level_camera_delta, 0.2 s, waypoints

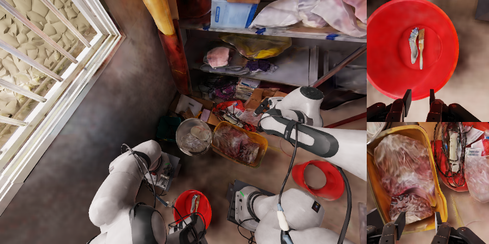R 352 768 237, -8 100 -2, 71 7 70, 49. L -93 984 -392, 1 100 -2, 97 -2 -25, 32. Camera 1346, -16 92 36, 99 17 0

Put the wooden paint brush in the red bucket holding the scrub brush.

R500500500500500500501 L493488517503500502499
